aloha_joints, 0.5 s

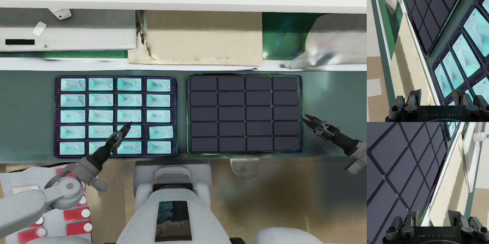R joints -60 -6 -38 69 -55 38 67, 321 -539 148, 61 67 -43, 29 32 90, 48. L joints 87 8 22 -137 33 25 -25, 296 163 158, 68 -56 -47, -36 30 -88, 49. Camera 291 0 950, 3 -5 -100, -1 -100 5
[1.524, 0.139, 0.377, -2.391, 0.574, 0.434, -0.428, 0.49, -1.041, -0.113, -0.656, 1.204, -0.956, 0.669, 1.176, 0.47]

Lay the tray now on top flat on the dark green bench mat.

[1.562, 0.361, 0.489, -2.383, 0.427, 0.378, -0.721, 0.54, -1.041, -0.165, -0.656, 1.297, -1.002, 0.646, 1.184, 0.53]
